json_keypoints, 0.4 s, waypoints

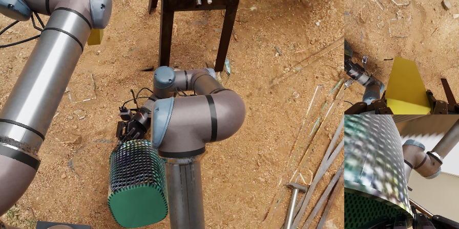R 331 133 184, -85 51 13, 49 69 54, 11. L 660 231 504, 9 -25 -96, 96 29 2, 60. Camera 152 16 1307, 28 -5 -96, 9 -99 8
{"right": {"points": [432.6, 71.9, 168.4, 323.1, 122.7, 175.7, 338.1, 143.6, 192.0]}, "left": {"points": [648.7, 261.0, 619.3, 697.9, 242.6, 504.3, 621.3, 219.8, 502.9]}}

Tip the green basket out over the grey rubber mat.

{"right": {"points": [440.6, 74.5, 237.3, 336.4, 129.1, 211.8, 341.3, 141.7, 226.5]}, "left": {"points": [648.8, 260.9, 619.2, 678.7, 236.9, 503.7, 640.5, 225.6, 503.0]}}
